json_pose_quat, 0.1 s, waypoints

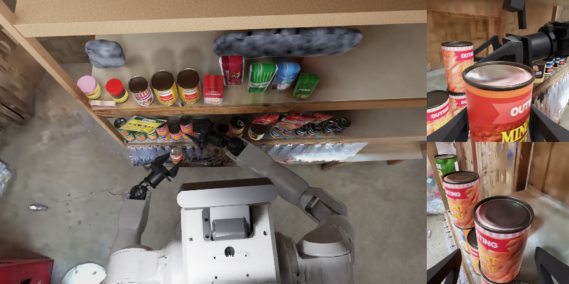R 527 97 140, 51 84 -18, 85 -52 0, 71. L 405 169 130, 67 -74 7, -75 -67 2, 53. Camera 74 31 1346, 30 -2 -95, -6 -100 0
{"right": {"position": [0.527, 0.097, 0.140], "rotation": [0.313, -0.669, -0.377, -0.559], "gripper": 0.071}, "left": {"position": [0.405, 0.169, 0.130], "rotation": [0.305, 0.626, -0.272, 0.664], "gripper": 0.053}}

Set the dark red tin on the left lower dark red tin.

{"right": {"position": [0.507, 0.069, 0.144], "rotation": [0.316, -0.672, -0.374, -0.555], "gripper": 0.072}, "left": {"position": [0.404, 0.132, 0.135], "rotation": [0.320, 0.614, -0.291, 0.661], "gripper": 0.043}}
